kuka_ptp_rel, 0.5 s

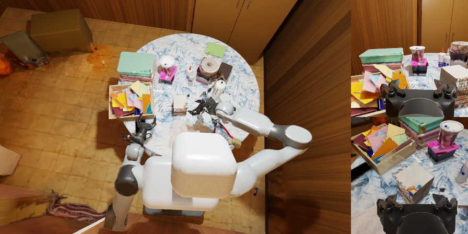R joints 37 29 -88 114 86 -29 0, 485 -76 207, 37 53 -76, 82 -57 0, 89. L joints 98 -73 -35 -130 -12 17 2, 415 211 203, 95 -16 -25, -17 -99 0, 89. Camera -13 34 1338, 34 0 -94, 4 -100 2

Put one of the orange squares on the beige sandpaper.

R: PTP_REL {A1 -1.59, A2 1.70, A3 1.87, A4 2.68, A5 10.22, A6 -0.51, A7 13.18}
R: GRIP(48.3)
